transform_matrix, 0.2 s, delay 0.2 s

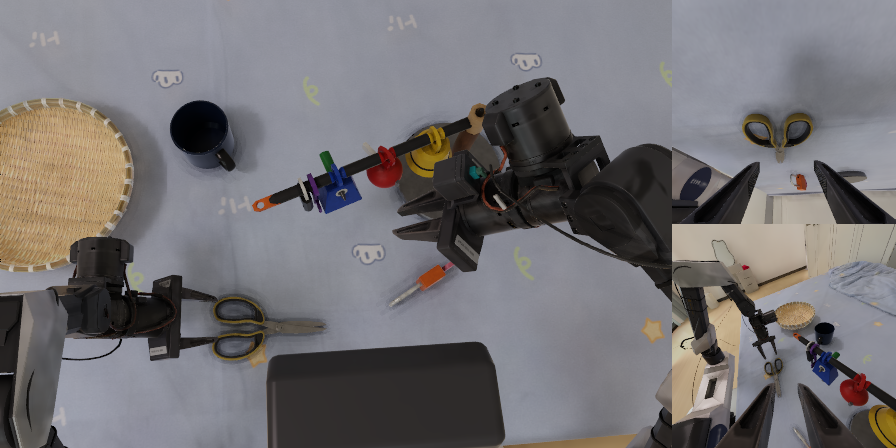R 325 -57 335, 6 72 -69, 92 -30 -24, 23. L 265 209 68, -1 -69 -72, 100 -5 3, 52. Camera 168 32 1002, 23 -2 -97, -8 -100 0
right matrix: 0.378 0.924 0.057 0.325 0.622 -0.299 0.723 -0.057 0.685 -0.238 -0.688 0.335; gripper: 0.023
left matrix: 0.054 0.998 -0.011 0.265 0.722 -0.047 -0.691 0.209 -0.690 0.029 -0.723 0.068; gripper: 0.052

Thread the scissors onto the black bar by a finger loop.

right matrix: 0.378 0.924 0.057 0.325 0.622 -0.299 0.723 -0.057 0.685 -0.238 -0.688 0.334
left matrix: 0.048 0.999 -0.026 0.258 0.718 -0.053 -0.694 0.215 -0.695 0.014 -0.719 0.054
